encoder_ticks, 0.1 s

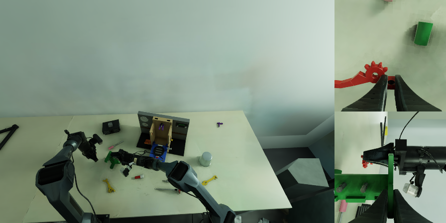R joints 52 142 -91 -31 -48 -69, 329 251 120, 26 96 -4, 1 4 100, 6. L joints 16 112 -73 -1 57 58, 350 393 65, 0 0 -100, -68 -73 0, 11. Camera -54 -41 936, 66 -3 -75, -3 -100 1
2641,3667,1012,1695,1499,1259,6,2227,3325,1216,2040,2693,2713,11

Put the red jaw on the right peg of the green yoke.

2641,3663,1014,1695,1499,1261,0,2227,3325,1216,2040,2693,2712,0
